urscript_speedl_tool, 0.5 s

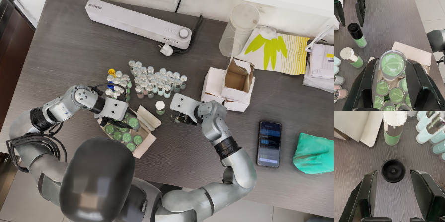R 53 875 197, -47 87 18, 38 1 92, 37. L -100 791 152, 72 63 -28, -36 0 -93, 29. Camera 975, 0 97 23, 100 0 0

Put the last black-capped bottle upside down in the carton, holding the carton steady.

speedl(in_tool([-0.013, 0.000, 0.024, 0.00, 0.00, 0.00]), a=5) # right
rq_move(139) # right
speedl(in_tool([-0.036, 0.002, 0.059, 0.00, 0.01, 0.00]), a=5) # left
rq_move(223) # left
